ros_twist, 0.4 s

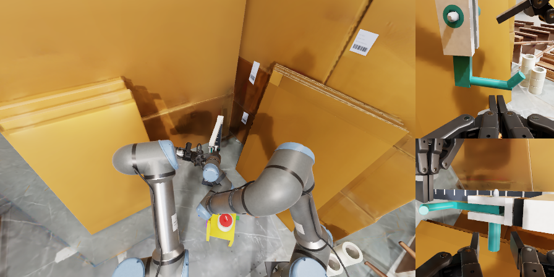R 638 -16 735, 86 -13 -49, 48 -9 87, 37. L 644 38 630, -8 -96 -25, -100 9 0, 3. Camera -73 52 1576, 70 -1 -72, 0 -100 2

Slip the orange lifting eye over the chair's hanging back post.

right_twist: {linear: {x: -0.074, y: -0.093, z: -0.143}, angular: {x: 0.68, y: 0.20, z: -0.53}}
right_gripper: {position: 0.037}
left_twist: {linear: {x: -0.134, y: 0.069, z: -0.100}, angular: {x: 0.02, y: -0.01, z: -0.07}}
left_gripper: {position: 0.018}
